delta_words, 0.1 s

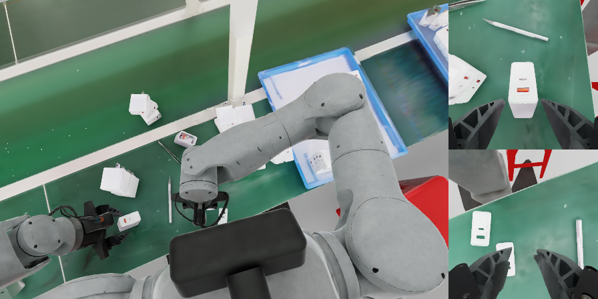R -69 786 83, -7 98 -17, -100 -7 0, 36. L -292 779 27, 36 92 17, 42 0 -91, 50. Camera 823, 0 95 31, 100 0 0

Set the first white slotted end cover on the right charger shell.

R right 25 down 3 away 18 tipaway 5 ccw 5 tipright 4 open 1 L right 0 open 1
